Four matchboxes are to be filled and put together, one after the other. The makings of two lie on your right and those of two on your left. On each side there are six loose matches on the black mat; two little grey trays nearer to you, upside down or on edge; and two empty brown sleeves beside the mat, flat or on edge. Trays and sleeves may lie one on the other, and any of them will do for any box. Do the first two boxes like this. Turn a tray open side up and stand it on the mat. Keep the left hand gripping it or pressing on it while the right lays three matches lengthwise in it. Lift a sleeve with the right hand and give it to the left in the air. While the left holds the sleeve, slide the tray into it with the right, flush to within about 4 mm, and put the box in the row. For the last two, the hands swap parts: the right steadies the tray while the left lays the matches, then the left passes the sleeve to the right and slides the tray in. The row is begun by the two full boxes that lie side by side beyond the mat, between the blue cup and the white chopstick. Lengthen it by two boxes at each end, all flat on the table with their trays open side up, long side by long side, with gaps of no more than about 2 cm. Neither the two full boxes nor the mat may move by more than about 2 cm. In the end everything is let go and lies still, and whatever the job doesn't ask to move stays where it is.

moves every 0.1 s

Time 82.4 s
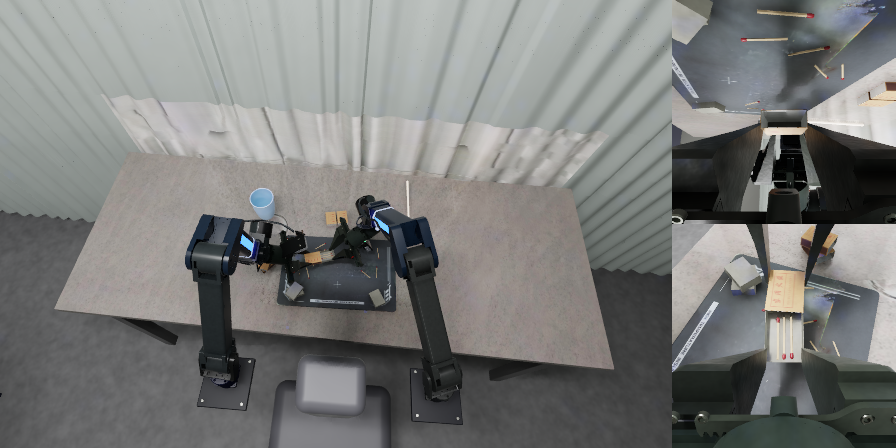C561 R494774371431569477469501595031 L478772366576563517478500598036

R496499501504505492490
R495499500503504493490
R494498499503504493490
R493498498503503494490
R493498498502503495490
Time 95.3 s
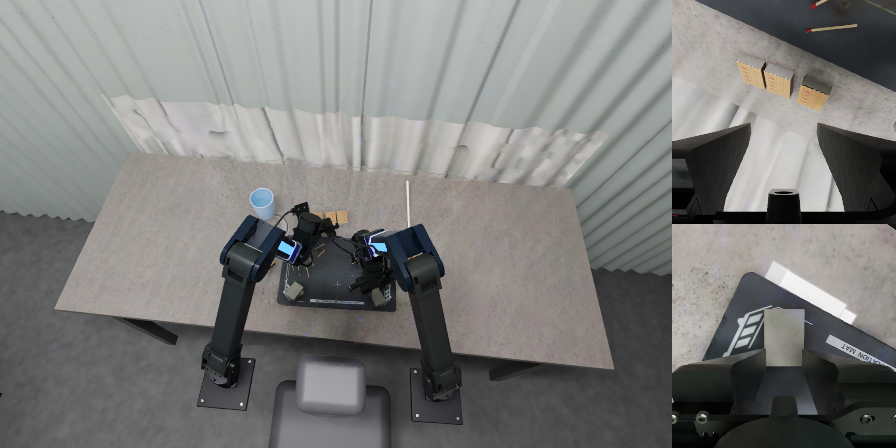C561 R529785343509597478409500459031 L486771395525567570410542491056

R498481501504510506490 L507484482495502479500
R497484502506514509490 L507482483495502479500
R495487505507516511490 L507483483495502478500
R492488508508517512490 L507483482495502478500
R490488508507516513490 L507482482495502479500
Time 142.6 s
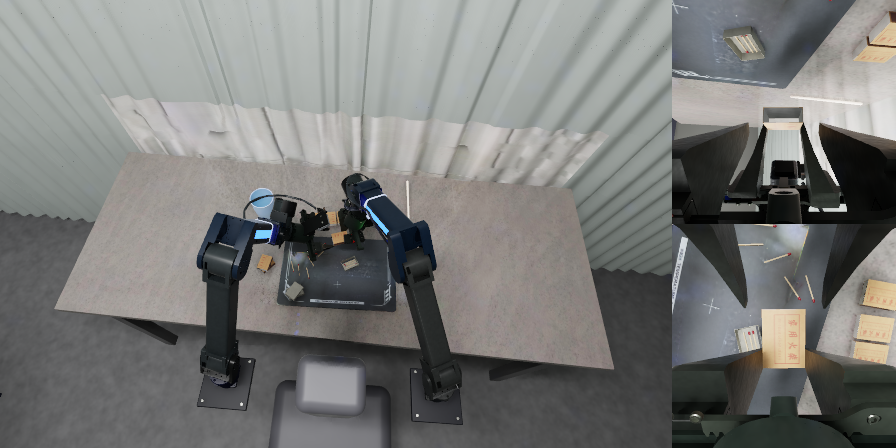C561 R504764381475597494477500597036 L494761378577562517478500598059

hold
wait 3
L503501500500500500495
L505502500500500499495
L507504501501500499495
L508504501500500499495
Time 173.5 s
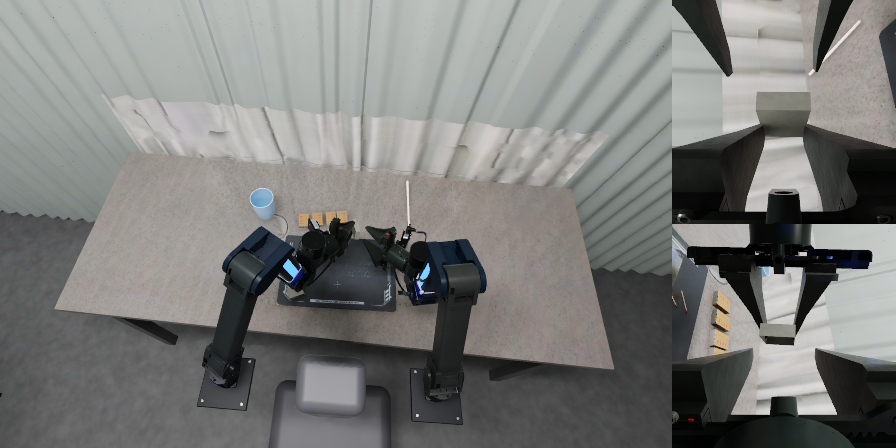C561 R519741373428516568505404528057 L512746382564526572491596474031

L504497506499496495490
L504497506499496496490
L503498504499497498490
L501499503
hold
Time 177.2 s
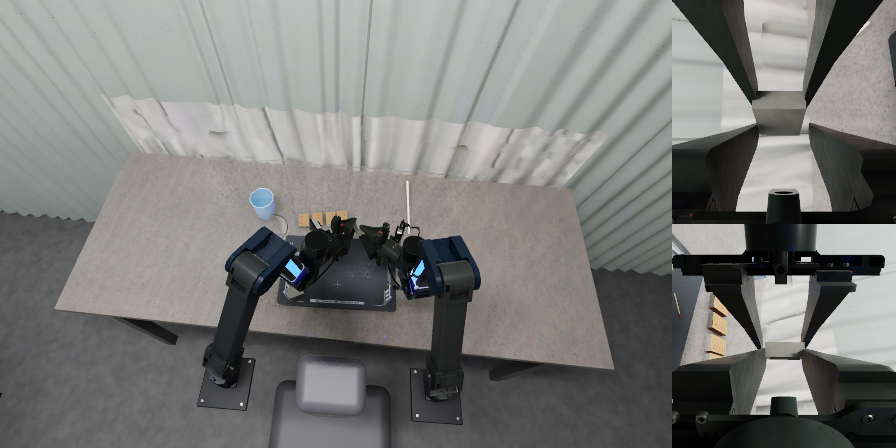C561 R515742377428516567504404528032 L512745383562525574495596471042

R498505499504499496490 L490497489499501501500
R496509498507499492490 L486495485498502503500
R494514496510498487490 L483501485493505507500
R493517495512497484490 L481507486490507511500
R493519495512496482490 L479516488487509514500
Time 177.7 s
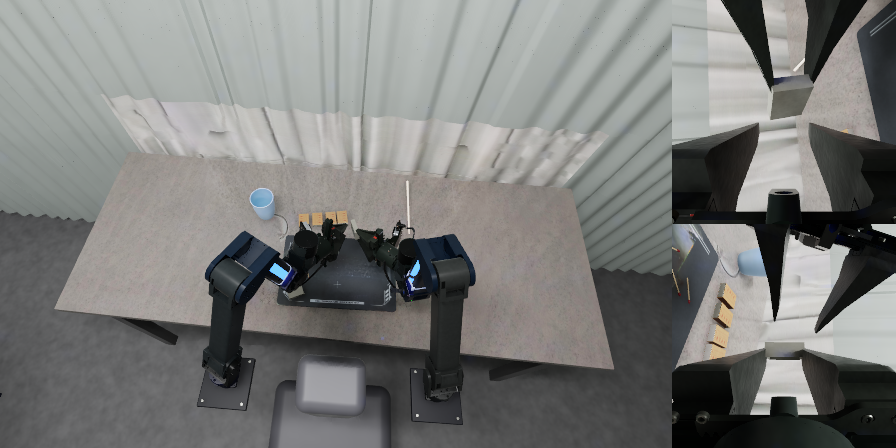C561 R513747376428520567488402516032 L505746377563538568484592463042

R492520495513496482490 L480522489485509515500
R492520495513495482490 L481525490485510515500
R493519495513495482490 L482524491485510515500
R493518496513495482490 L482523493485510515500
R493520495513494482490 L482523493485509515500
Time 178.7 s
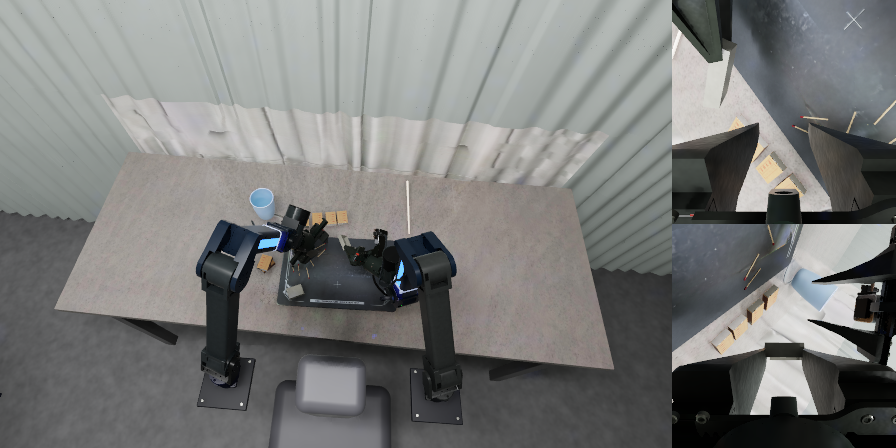C561 R506763372431534564440424476032 L488768373545586523436549441042

R493520495512492482490 L482525493484509515500
R493520495512492482490 L481526494484509515500
R494519495512492482490 L481526493485509515500
R495519495511492482490 L481526493485509516500
R495520495511491482490 L482526494484508516500
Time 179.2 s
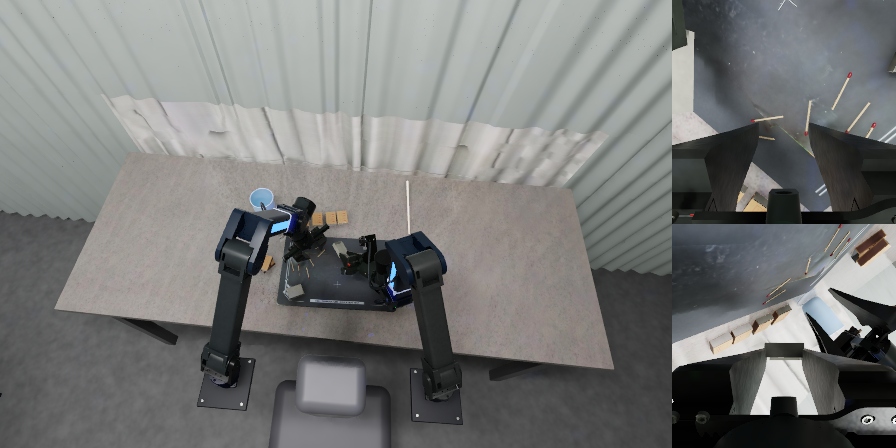C561 R503771370434541563427448456032 L481780373524597497420518443042

R495520495511491482490 L486525494486507514500
R495520494511490482490 L489523492488506512500
R495520495511490483490 L493516493492504507500
R495521495510490483490 L495510495495502504500
R496520495510490483490 L497504498498501502500
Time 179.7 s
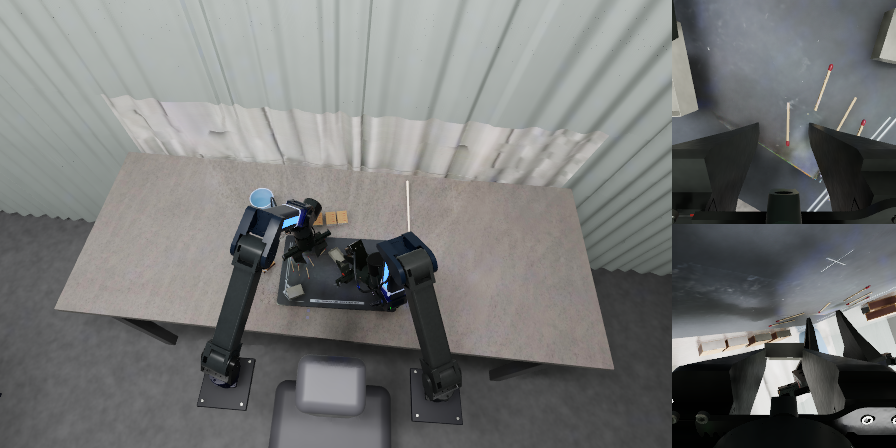C561 R501779369436547560424474440032 L478788372512598484415502448042

R496519495510490484490 L497501499
R498514496506493489490 L498500498
R499512496505494491490 L498500498
R499511497504494492490 L498500498
R499512496504495492490 L498500498
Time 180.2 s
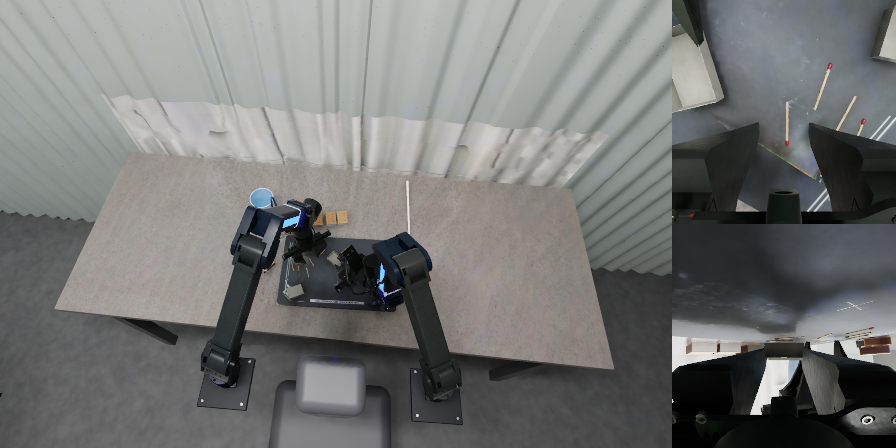C561 R500785368438552559429496430032 L478789372511598484414501449042

R499511497502496495490 L498500499
R499511497501497496490
R499510497501498498490
R499509497
R499507498
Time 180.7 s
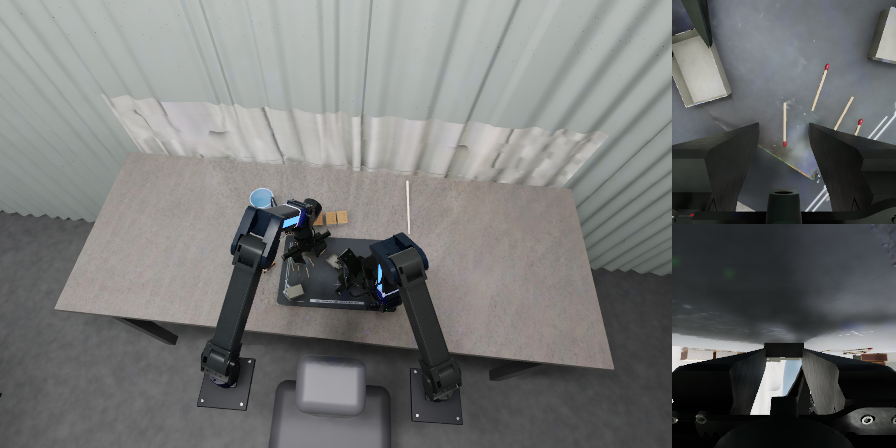C561 R500789368439554558431500428032 L477789371510598483414500449042

R499503499
R499502498
R499502497
R499502497
R500502497
R500502498
R500502498
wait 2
L500500500500500500493
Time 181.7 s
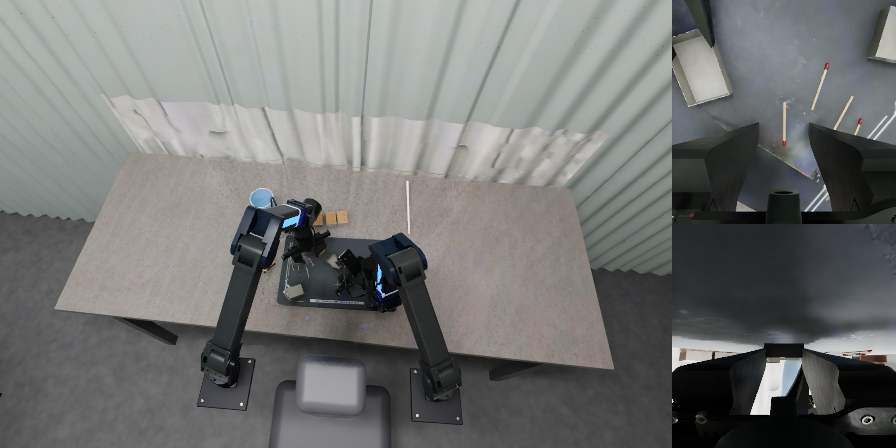C561 R500789368439553558431500427031 L477789371510598483414500448041

L500500500500500500493
L500500500500500500486
L500500500500500500486
L500500500500500500486
L500500500500500500486
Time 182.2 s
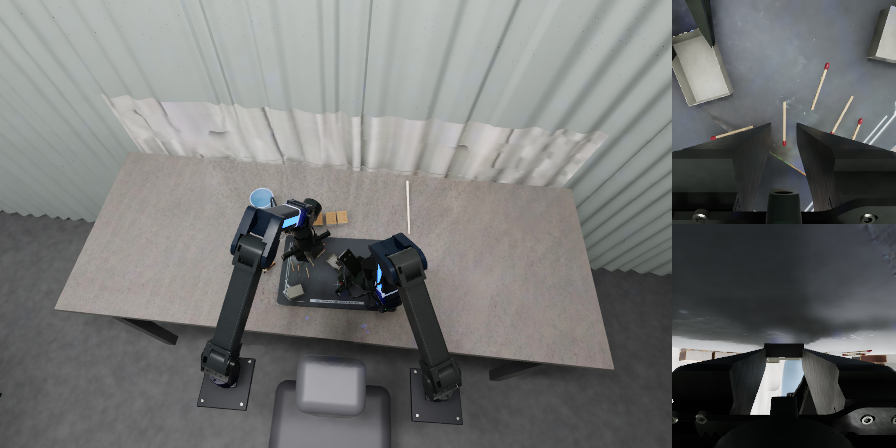C561 R500789368439553558431500427031 L477789371510598484414500448018

L500500500500500500490
L500500500500500500495
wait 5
L500502500
L500504500
L500506500
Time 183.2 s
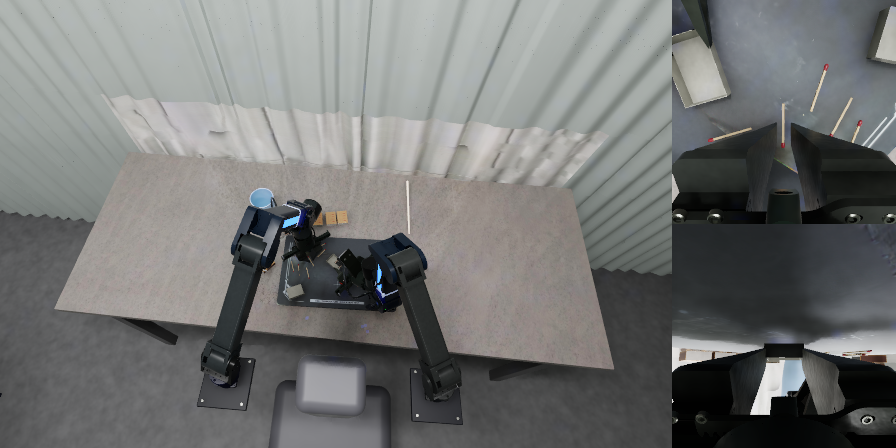C561 R500789368439553558431500427031 L477790371510598483414500448011

L500506501
L501504501
L501502501
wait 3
L500501501500500500495
R500501500 L500501500500500500495
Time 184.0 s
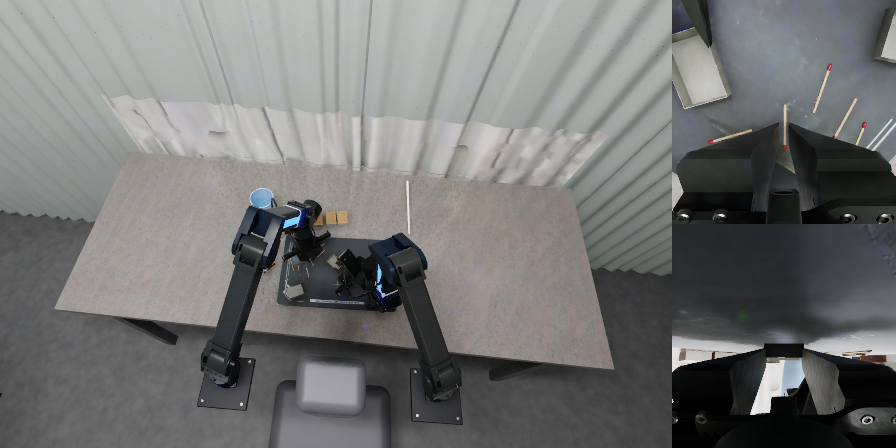C561 R500789368439553558431500427031 L477790371511598483414500448008

L499500500500500501494
R500502500 L498499499
L499492498499499501500
L501486498498498500500
L512480496495494497500
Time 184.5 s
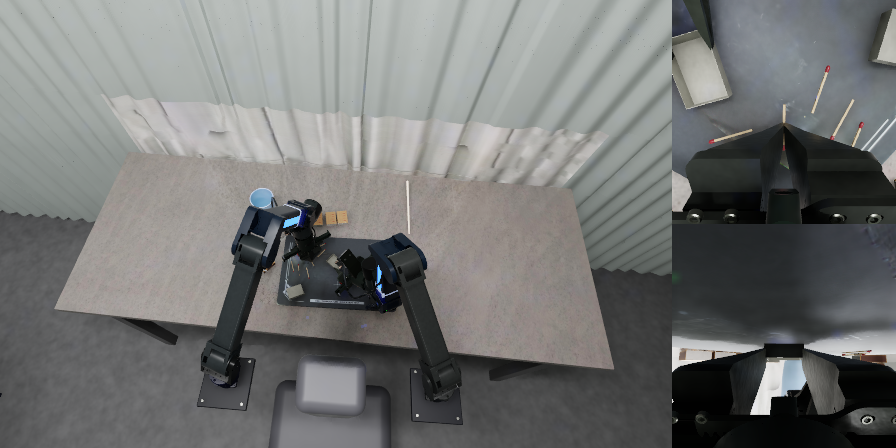C561 R500789368439553559431501427031 L478789371511598482415499447001

L523477496494491494500
L535481493491488491500
L538486491490487491500
L527492492492490494500
L522497492492491495500
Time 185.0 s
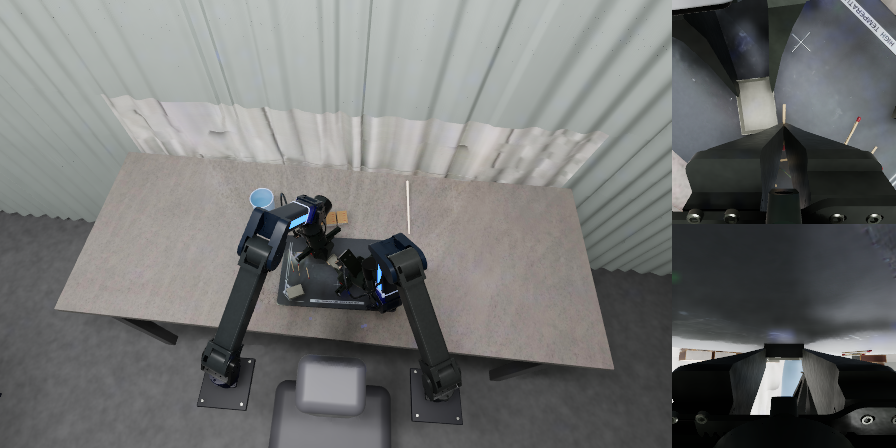C561 R500789368439553559431501427031 L490784369522594475423501436001

L521498496493491495500
L520498496494492495500
L516500496495494495500
L512502498496495496500
L508502500497497497500
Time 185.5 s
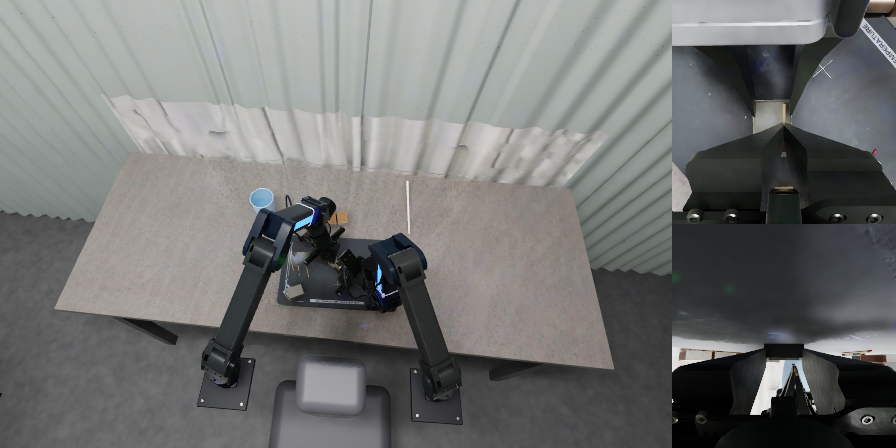C561 R500789368439553559431501427031 L496785367530591471430500428001

L505502501498498498500
L503502501
L501502500
L500502502
L499502503
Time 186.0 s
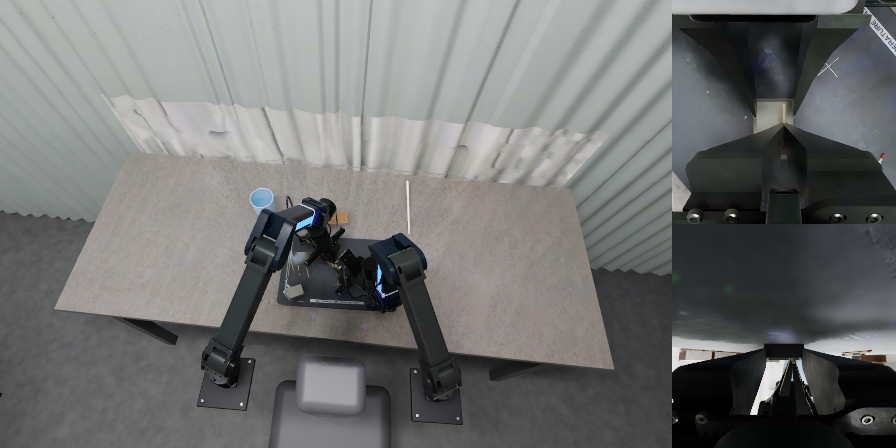C561 R500789368439553559431500427031 L496788368530590470431499427001

L499500503
L499498503
L500497502
L501497500
L501497500
L501497500
L501497500
L501498500
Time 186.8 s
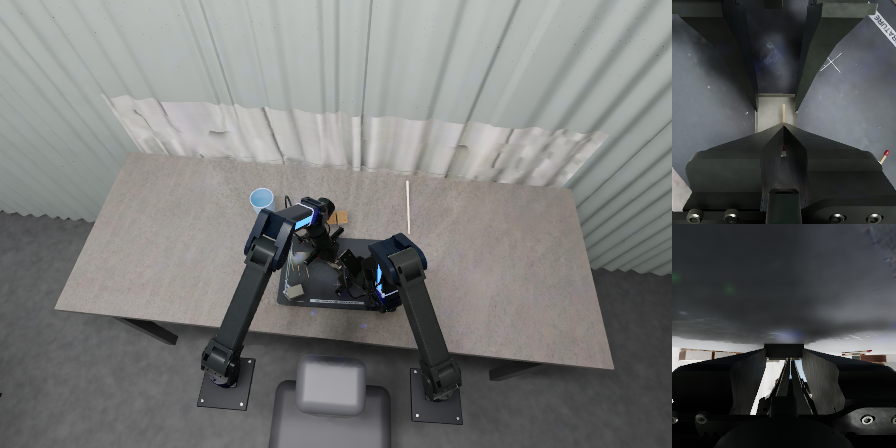C561 R500789368439553559431501427031 L496789369531590470432499427001

hold
hold
hold
L500498500500500499510
L500497500500500500510
L499491499501501500507
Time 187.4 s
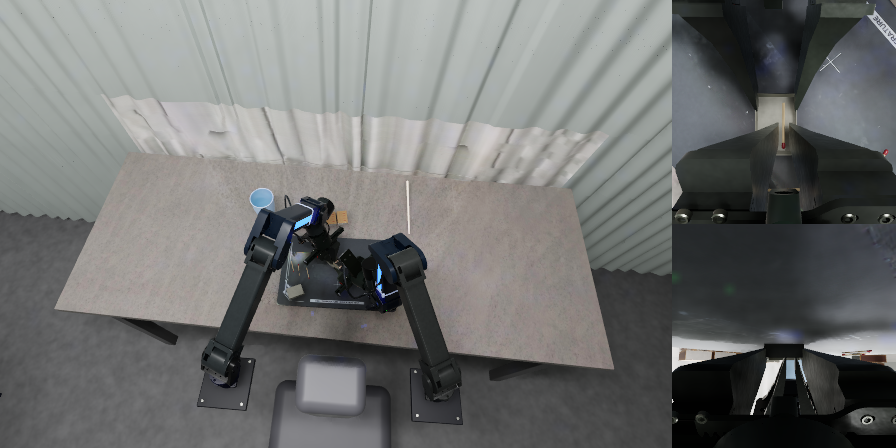C561 R500789368439553559431501427031 L496788369532590470432499427009

L497484499501502500500
L488481499503506502500
L478482497504510503500
L467488496506515505500
L461494496507517505500
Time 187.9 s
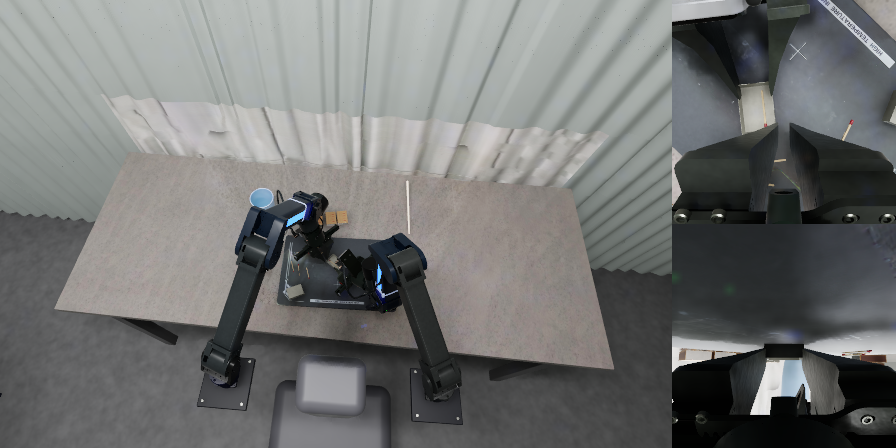C561 R500789368439553559431501427032 L488781368525592471422501437009

L473499497505513504500
L474502498506513503500
L469503497507515504500
L474502499506512503500
L476505502506511503500
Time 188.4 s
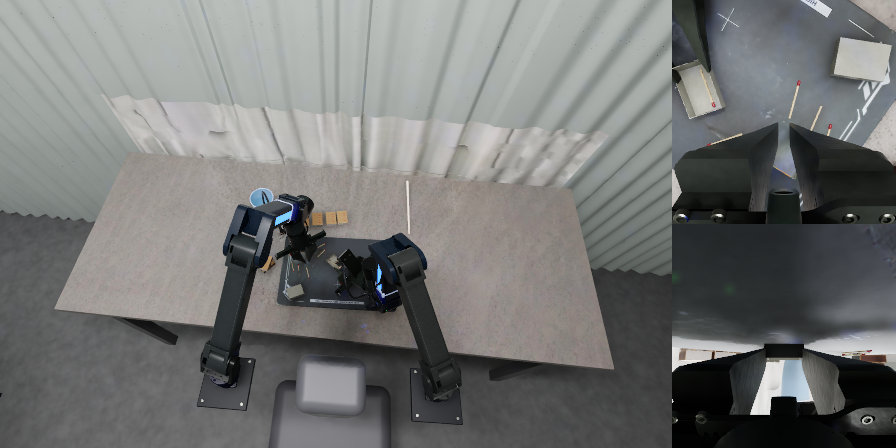C561 R500789368439553559431501427032 L474781366515595474412501453009

L478507500506512503500
L478507500506512503500
L484504502505508502500
L488505503504507501500
L490506502504506501500
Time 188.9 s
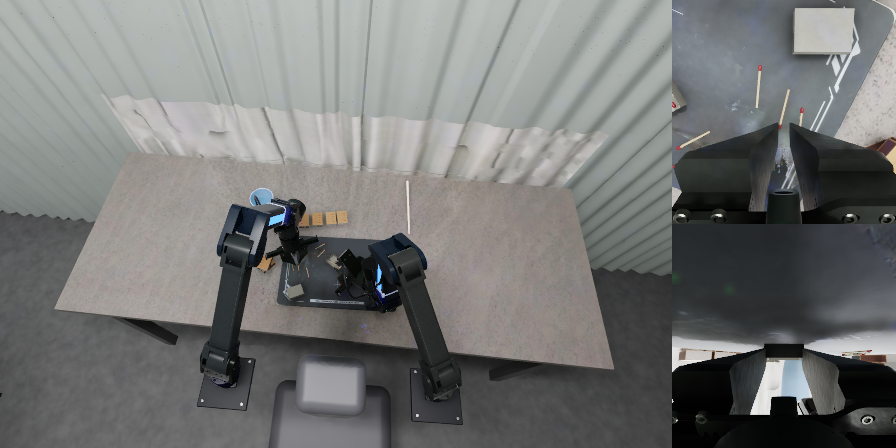C561 R500789368439553559431501427032 L466785366509597478406501466009

L492507501503506501500
L493506502503504502500
L493505503503504501500
L494505501502503501500
L496506501502503501500
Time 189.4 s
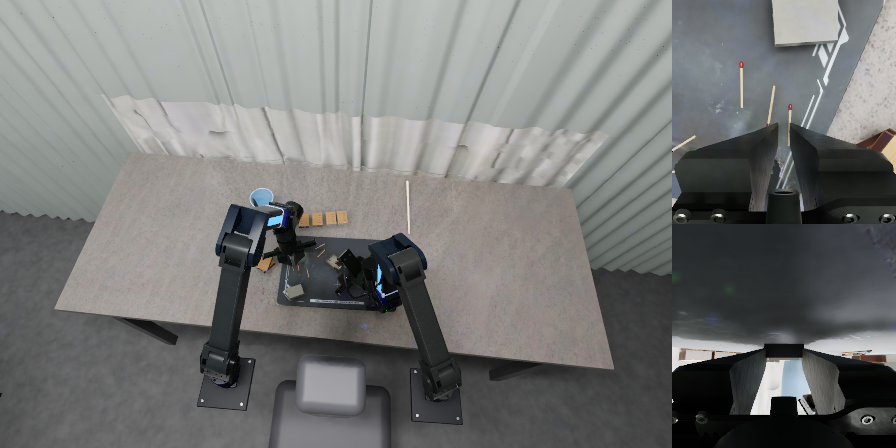C561 R500789368439553559431501427032 L463787366507598480404501472009

L496508501502503501500
L497507501
L498504500
hold
hold
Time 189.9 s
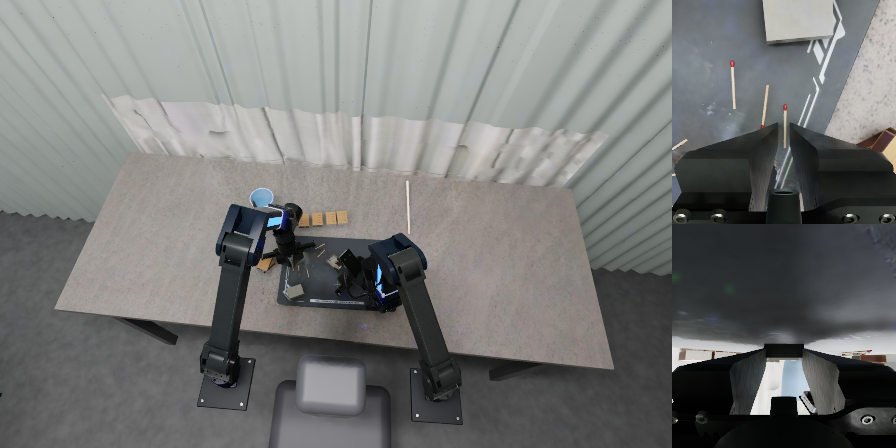C561 R500789368439553559431501427032 L462789366506598481404501474009

hold
hold
hold
hold
hold
L500502500
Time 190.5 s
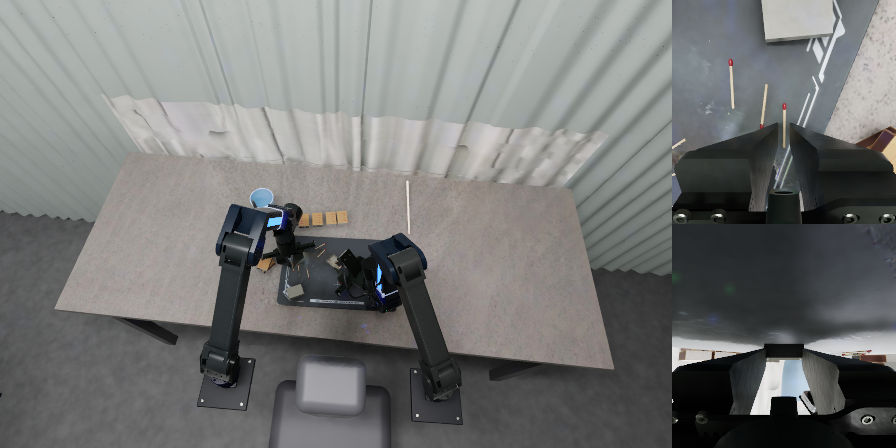C561 R500789368439553559431501427032 L462789366506598481403500474009

L500504500
L500506500
L500508499
L500505499
L500502500
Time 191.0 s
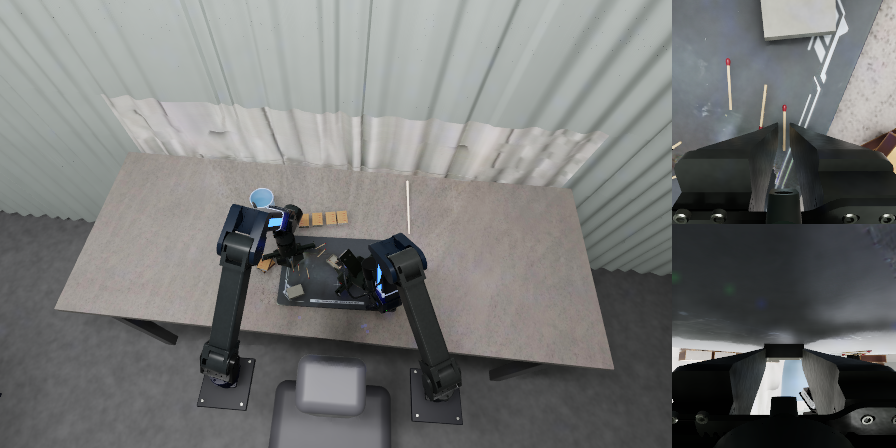C561 R500789368439553559431500427032 L462790366506598481403501474009

L500502499
L500502499
L500502499
L500502499
L500502499
L500502499
L500502499
L500502499
hold
L500501499
L500501499
L500502499500500500495
L500502499500500500495
L499500499500500501494
L498497498
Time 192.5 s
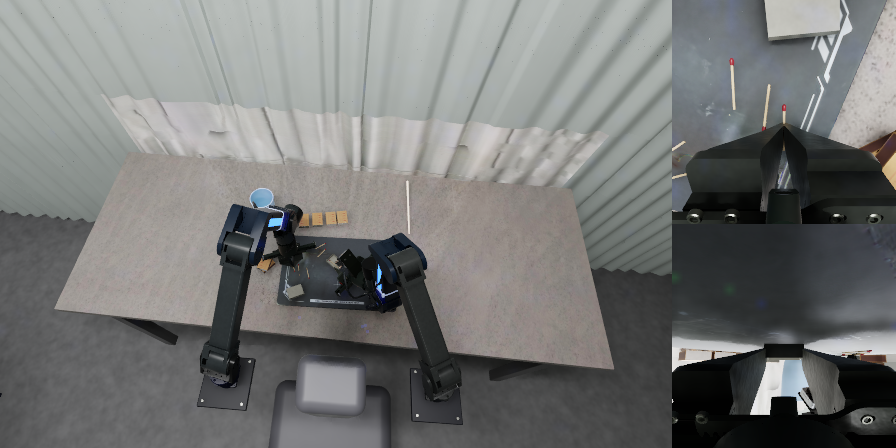C561 R500789368438553558431500427032 L463790366507598482404502474001

L501489498498498501500
L505480499498496500500
L519475501496490498500
L533473505496486496500
L529480503496488496500
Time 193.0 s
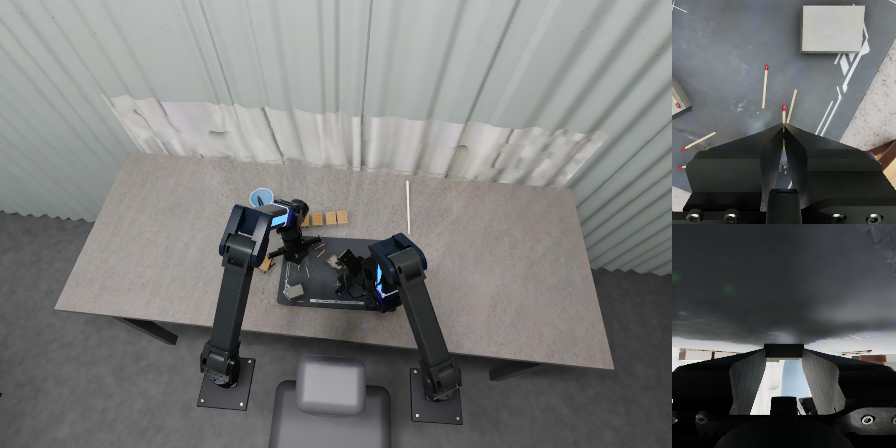C561 R500789368438553558431500427032 L468785367509597479406501465001

L529486501495488496500
L533490502494486496500
L534490502494486496500
L537492501494486496500
L537494503494484496500
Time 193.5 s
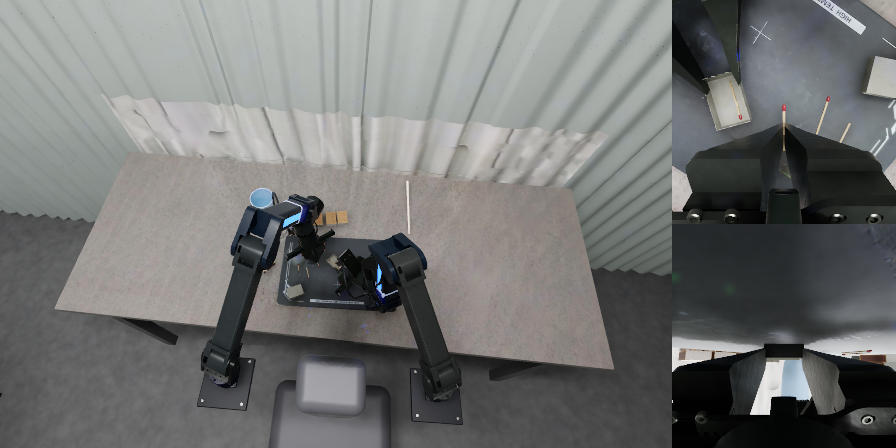C561 R500789368438553558431500427032 L484782367519594473416502446001

L533495503494486497500
L531496504494487496500
L527498504495488497500
L524499504496489497500
L519501504496491497500
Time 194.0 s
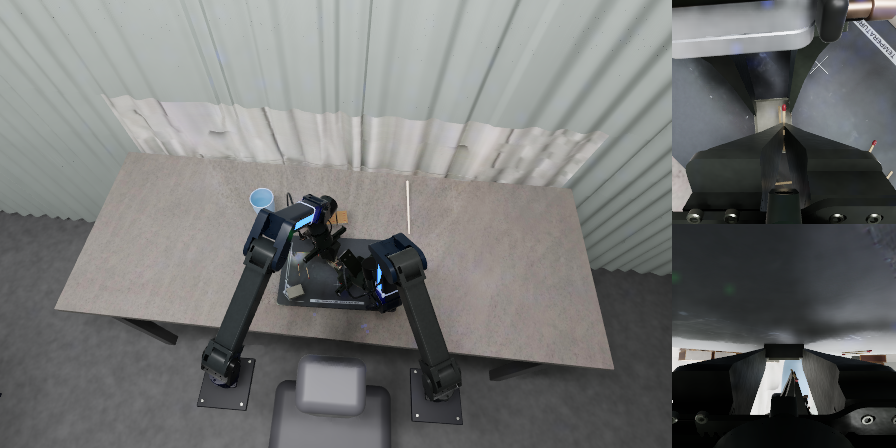C561 R500789368438553558431500427032 L497784368528591470427500432001

L513502506497492497500
L508501505498494498500
L504500505499496499500
L502500505
L501501504
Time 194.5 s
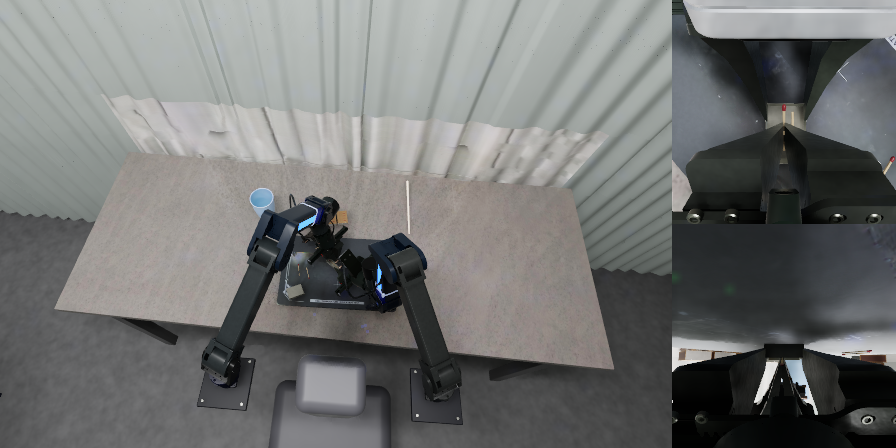C561 R500789368438553558431500427032 L499788369531590470431499427001

L500500504
L499500506
L499498506
L499498505
L498498505
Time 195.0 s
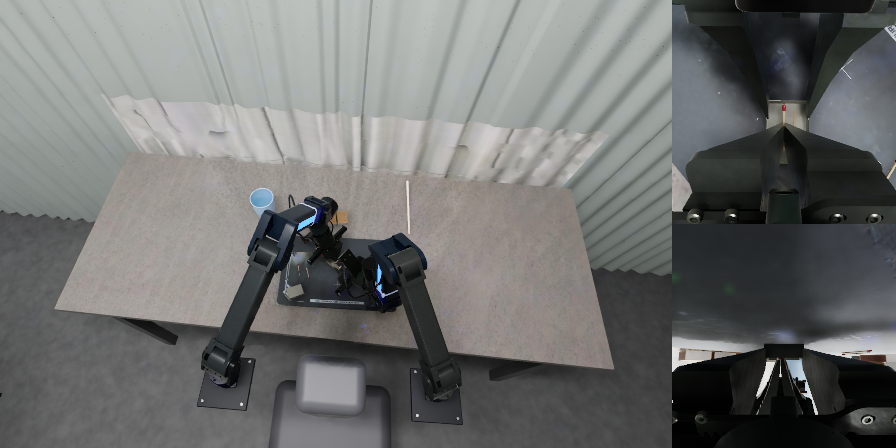C561 R500789368438553558431500427032 L499789370532590469432499427001

L498498505
L499498504
L499498504
L499498504
L499498504
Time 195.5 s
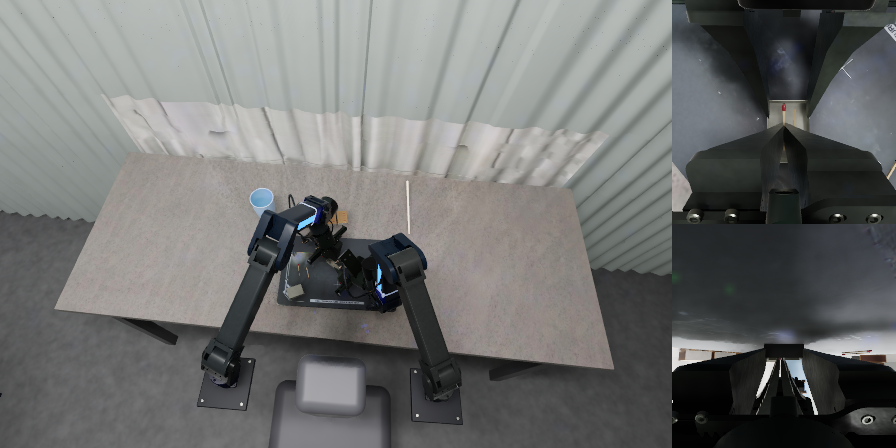C561 R500789368438553558431500427032 L499789370532589469432499427001

L499498503
L499498502
L500498501
hold
hold
L500497500500500500514
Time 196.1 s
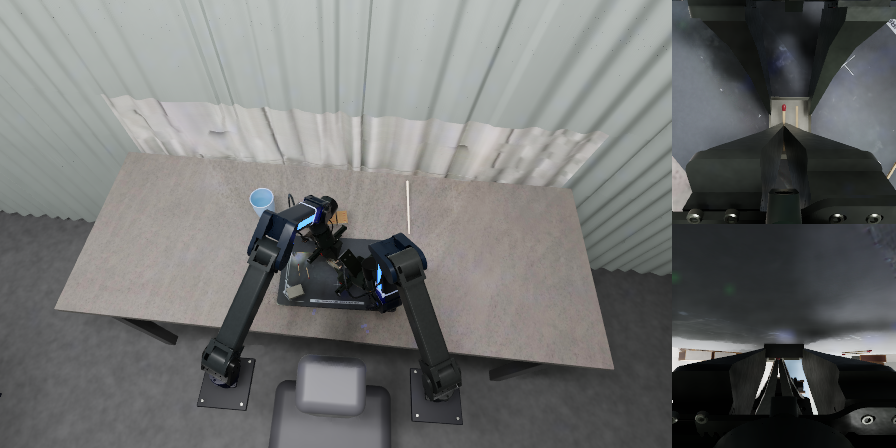C561 R500789368438553558431500427032 L499789371532590469432499427001

L500496500500500500511
L500490499500501500506
L498485498500502500500
L492483493502507501500
L486484489503511502500
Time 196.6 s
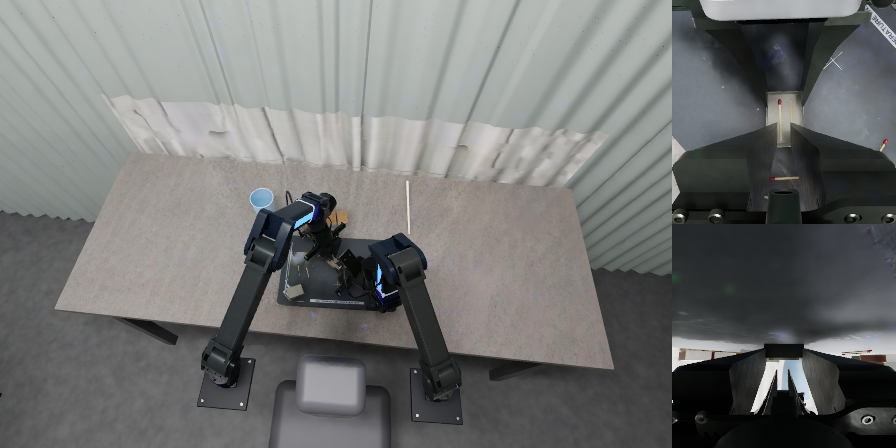C561 R500789368438553558431500427032 L496784370529591471428501431011

L480490487505515503500
L475495485506518504500
L474501485507519504500
L474503487507519504500
L485502493505513502500
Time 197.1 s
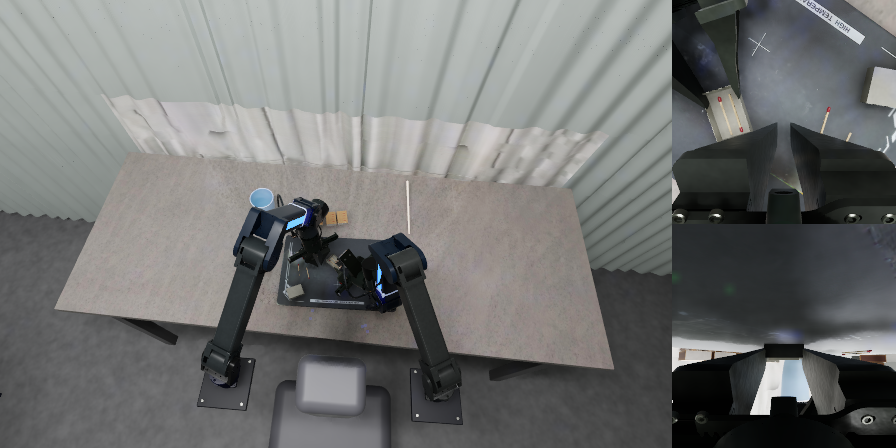C561 R500789368438553558431500427032 L484783364515595474412500452011

L487504494505512501500
L488505493505512501500
L487505493504512502500
L492503497503507501500
L495504497502506500500
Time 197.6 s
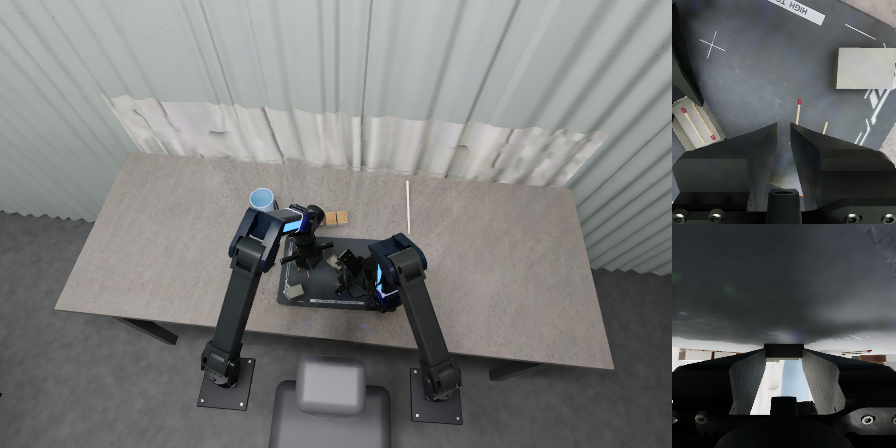C561 R500789368438553558431500427032 L478785362508597478406500466011

L496505497502506500500
L496505497502505500500
L496504498502505500500
L497504498502505500500
L498505498502504500500
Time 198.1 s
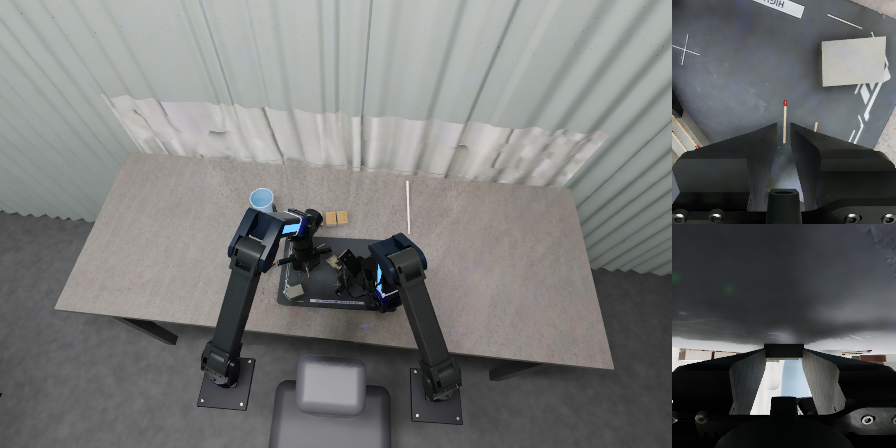C561 R500789368438553558431500427032 L475788361505598480404499473011

L500506499502503500500
L501503499
L502501499
L503500498
L503500498
L503500498
L503500498
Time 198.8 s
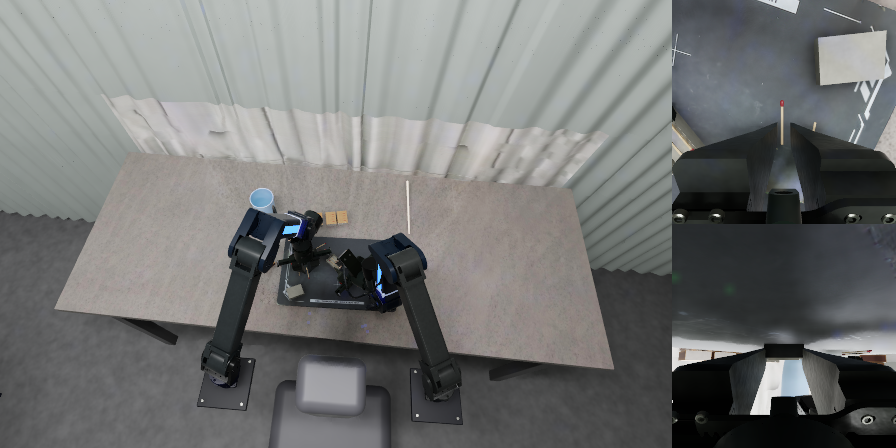C561 R500789368438553558431500427032 L474789361504598482403499475011

L502500498
L502500499
hold
hold
hold
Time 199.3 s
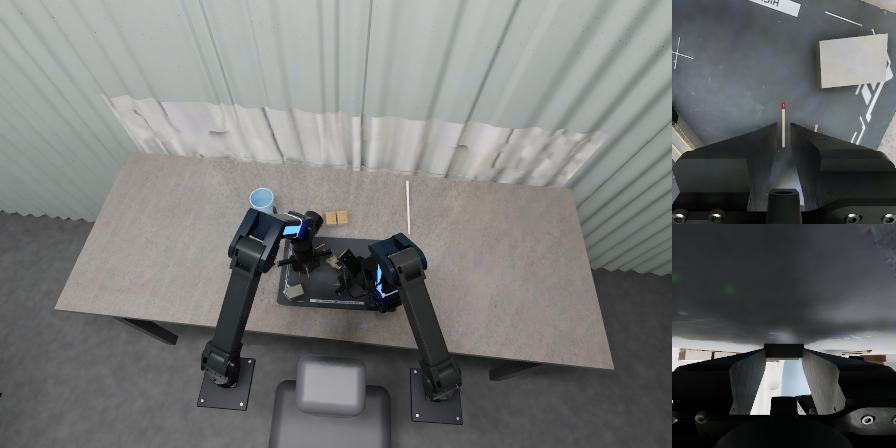C561 R500789368438553558431500427032 L475789360504598482403500475011

hold
L500503501
L500506501
L500507501
L500505500
L500502500
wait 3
L500501500499500500495
